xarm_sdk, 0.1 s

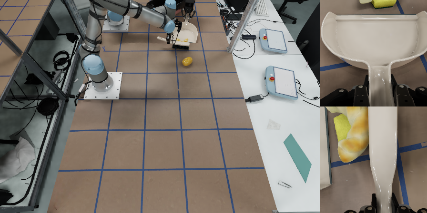R 492 42 62, 0 0 -100, -19 -98 0, 22. L 663 307 69, -12 -56 -82, -98 19 1, 30. Camera 420 -1092 1007, 0 48 -88, 100 0 -1
right.set_servo_cartesian([491.8, 42.1, 61.9, 179.9, 0.0, -10.8])
right.set_gripper_position(215)
left.set_servo_cartesian([662.6, 306.7, 68.6, 179.3, -35.1, -100.5])
left.set_gripper_position(287)

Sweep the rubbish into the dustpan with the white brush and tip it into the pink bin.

right.set_servo_cartesian([496.2, 65.9, 61.0, 179.9, 0.0, -10.9])
right.set_gripper_position(2)
left.set_servo_cartesian([662.3, 306.4, 68.4, 179.3, -35.2, -100.5])
left.set_gripper_position(0)
